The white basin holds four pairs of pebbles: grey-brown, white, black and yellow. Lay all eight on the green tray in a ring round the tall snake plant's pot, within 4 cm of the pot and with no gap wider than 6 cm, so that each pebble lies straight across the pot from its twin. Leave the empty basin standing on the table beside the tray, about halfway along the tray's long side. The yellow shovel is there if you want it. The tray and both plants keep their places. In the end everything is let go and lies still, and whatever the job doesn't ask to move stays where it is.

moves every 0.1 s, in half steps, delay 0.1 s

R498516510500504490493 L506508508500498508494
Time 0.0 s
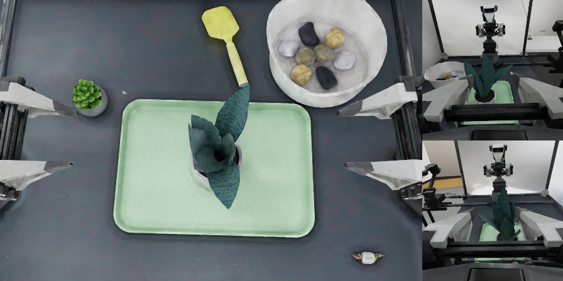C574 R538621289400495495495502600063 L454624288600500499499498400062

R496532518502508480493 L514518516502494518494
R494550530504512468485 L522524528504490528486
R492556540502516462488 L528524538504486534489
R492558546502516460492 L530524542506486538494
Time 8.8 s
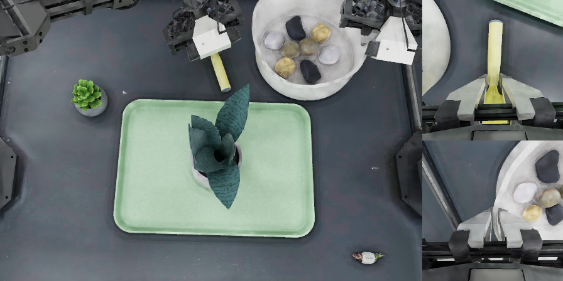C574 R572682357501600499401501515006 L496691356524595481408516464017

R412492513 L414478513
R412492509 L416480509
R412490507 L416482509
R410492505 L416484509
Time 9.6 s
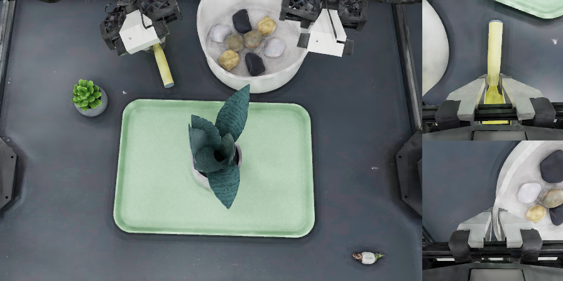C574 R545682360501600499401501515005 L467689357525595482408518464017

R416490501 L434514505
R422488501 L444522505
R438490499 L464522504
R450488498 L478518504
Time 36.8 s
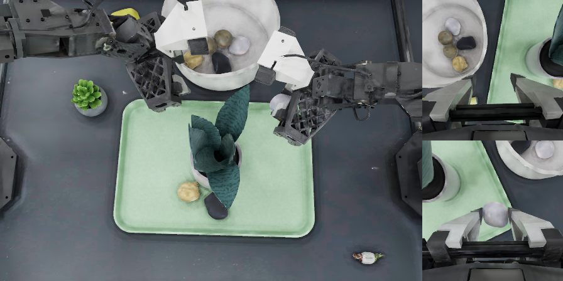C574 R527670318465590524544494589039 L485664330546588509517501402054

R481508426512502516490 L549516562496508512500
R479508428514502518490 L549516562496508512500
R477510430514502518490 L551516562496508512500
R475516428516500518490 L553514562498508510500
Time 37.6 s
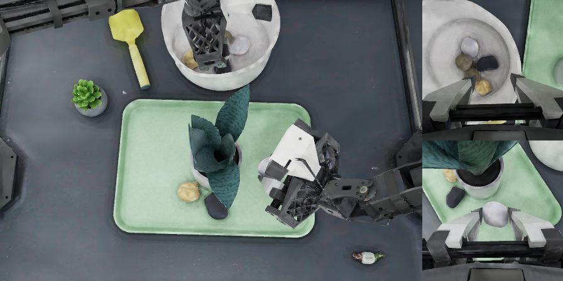C574 R521674291448577537551493586039 L501672348529596501506499400054

R486520472514506512490 L530498540500504504500
R486518464514504512490 L530500542500504502500
R486510472510500510490 L520494532
R488508482508500508490 L516492530502502498500
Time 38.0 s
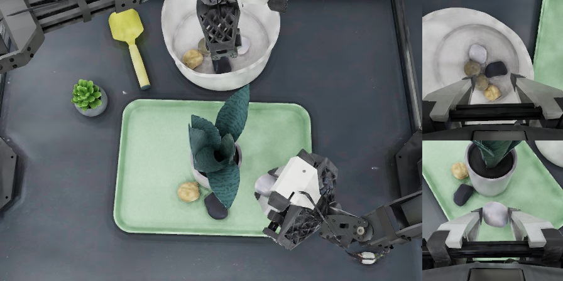C574 R520678284444571543554491584039 L505673353525597499503498400054

R490510488506502508490 L518490528502502500500
R492512488506502508490 L516490528
R494512490506502506490 L514488524502502498500
R494510490506502506490 L512488524
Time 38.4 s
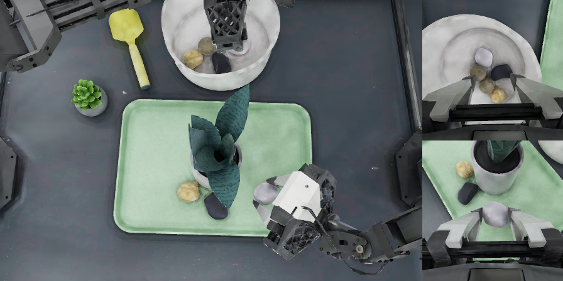C574 R520680282442568545555491583039 L507674357522597499502499400054

R494510492506502506490 L512488526502502496500
R494510492506502506490 L512488524
R494508492504500506490 L512486522502502498500
R494504498 L510486516
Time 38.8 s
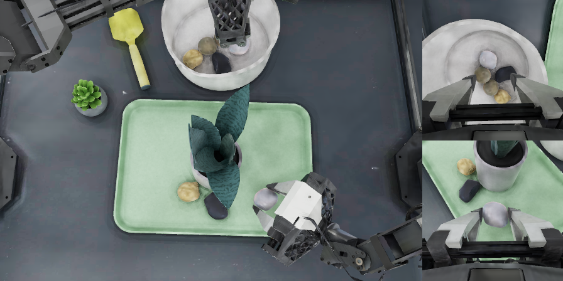C574 R520683280441565547556491582039 L509674359521598499501499400054

R494500500 L506488514
R496500504 L506488510
R496500504 L506486508502500494500
R496500504 L504486508502500494500
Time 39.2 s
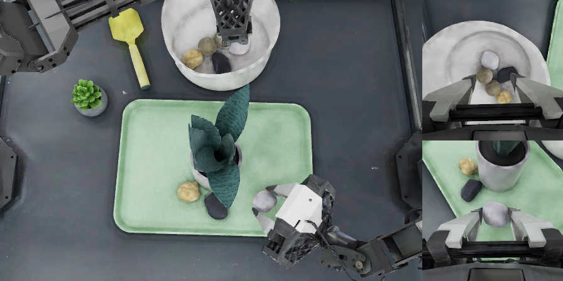C574 R520683279440565547556491583039 L509674360520598499500499400054

R496500504 L504484508502500494500
R496498504 L502486508
L502488506
L502488502
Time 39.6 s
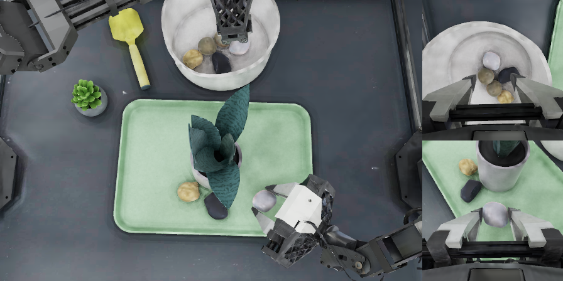C574 R520683279440564548556491582039 L509674361521598499500499400054

L502488502
L502490500
L502490498
L502490500
L502492500
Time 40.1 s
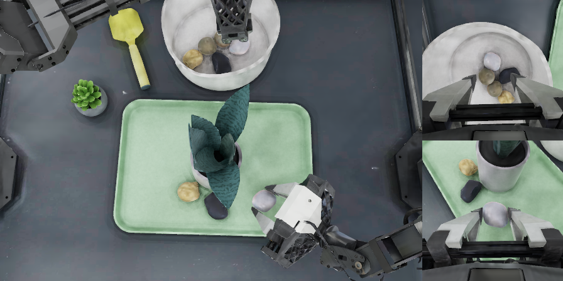C574 R520683279440564548556491582039 L510674361522598499500499400054

L500494498
hold
hold
L500504498
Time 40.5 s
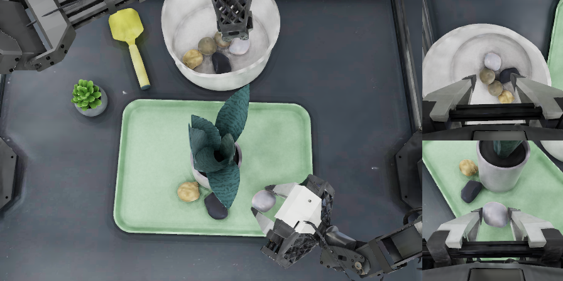C574 R520683279440564548556491582039 L510672361523597500500500400054

L500506498
L500506498
L500504500
L500504500
L498504500
L500504500
R488520508 L502534500
R476540518500500498490 L504564500
R468552526 L504586500
R466552530 L506600498
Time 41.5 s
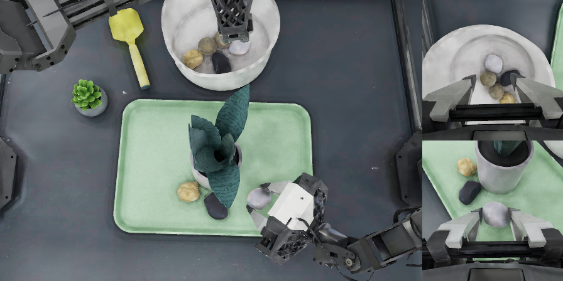C574 R517687281440564548556490582039 L511676362524597501500501400054

R474540520 L506606498
R482526512 L506608496
R490512502 L504590494
R496506498 L502572492
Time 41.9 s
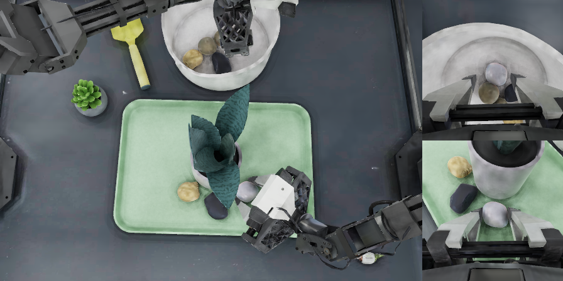C574 R513694285441564548556490582039 L512690363524597501501501400054

R500500498 L502546492
L498534492
L498524492
L498522492
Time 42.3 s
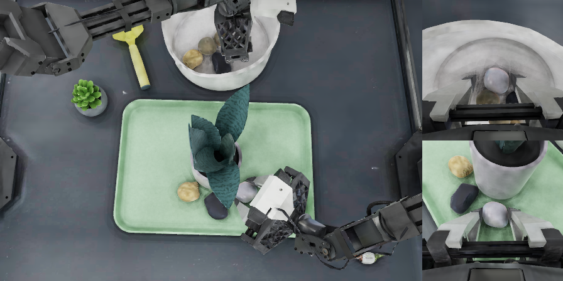C574 R513694285440564548556490582039 L512695363524597501501501400054

L498522492
L498522492
R502500500500502500514 L498516492498500502466
R500498500500500500513 L498512494498500502466
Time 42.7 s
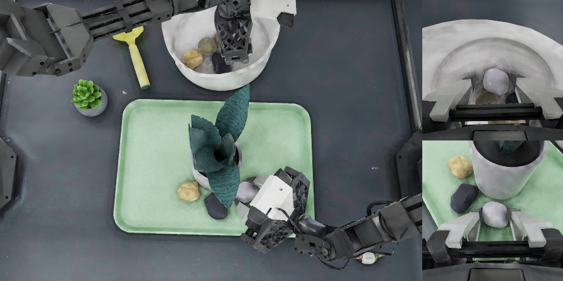C574 R513694285441564548556490582040 L512696362524597500501500400048

R500498500500500500510 L496512498498500502479
L494510502498498502483
L494510502498498502483
L496508500498500502483
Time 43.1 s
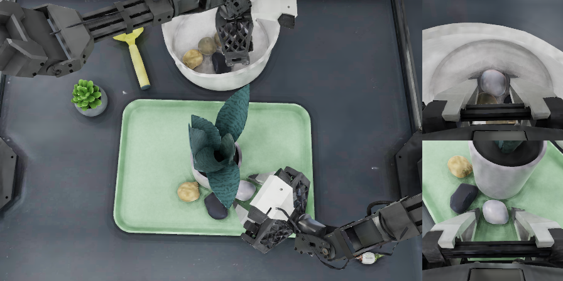C574 R513694285441564548556490582051 L513696361524597500500500400038

R512478488 L494482498
R526458478 L490456498
R540444484494506498500 L486434496498494502490
R550446496488512492500 L486410500500490500490
